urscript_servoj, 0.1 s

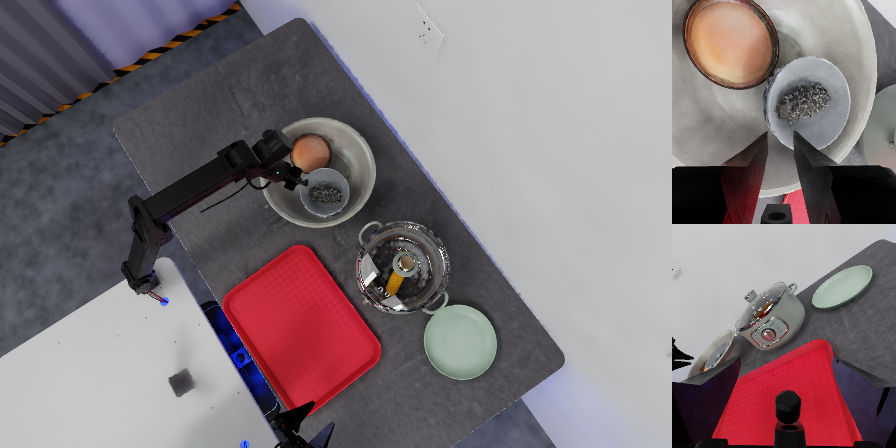R joints 7 14 15 -15 -7 38, 235 -256 187, 94 23 -24, 4 -79 -61, 88. L joints -1 124 121 -64 11 -30, 508 271 157, 39 -18 -90, 39 -86 34, 23. Camera 394 -107 1300, 11 18 -98, 82 -57 -1
servoj([0.1254, 0.2434, 0.2582, -0.2553, -0.1135, 0.6566]) # right
rq_move(0) # right
servoj([-0.0092, 2.1667, 2.1128, -1.1108, 0.1871, -0.5197]) # left
rq_move(187) # left

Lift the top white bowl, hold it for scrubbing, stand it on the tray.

servoj([-0.0033, 2.4033, 2.4888, -1.3759, 0.1766, -0.5379]) # left
rq_move(190) # left
